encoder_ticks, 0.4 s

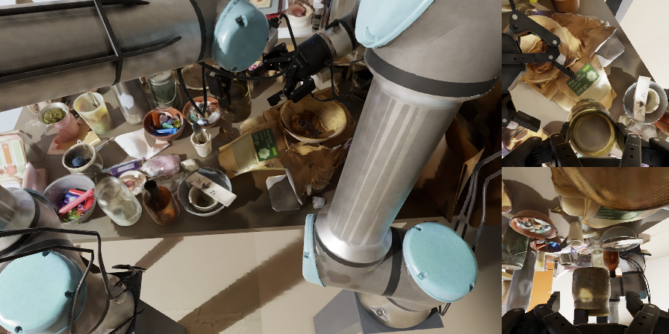R joints 75 -78 110 -65 -39 -154, 410 -63 205, -32 88 -34, -94 -34 0, 88. L joints 36 -90 106 -106 -90 -110, 386 -5 229, 0 0 -100, -83 56 0, 63. Camera -123 -10 724, 53 -3 -85, -8 -100 -1
2904,1162,3300,1307,1601,300,88,2455,1020,3252,844,1024,796,63

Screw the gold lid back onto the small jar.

2904,1162,3301,1307,1601,300,88,2364,957,3321,838,1024,705,24
